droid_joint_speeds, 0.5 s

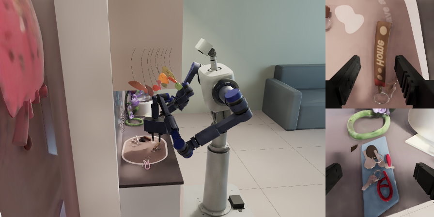R joints -58 71 24 -145 -31 124 61, 345 -273 76, 77 -21 -60, -26 -96 1, 75. L joints 20 91 -32 -93 -59 115 37, 409 118 51, -4 -9 -100, -92 40 0, 36. Camera 534 1778 871, -9 -93 -34, -100 10 0

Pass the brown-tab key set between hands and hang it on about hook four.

[0.00, 0.00, 0.00, 0.00, 0.00, 0.00, 0.00, 0.07, 0.05, -0.03, 0.04, 0.00, 0.04, -0.05, 0.05, 0.56]
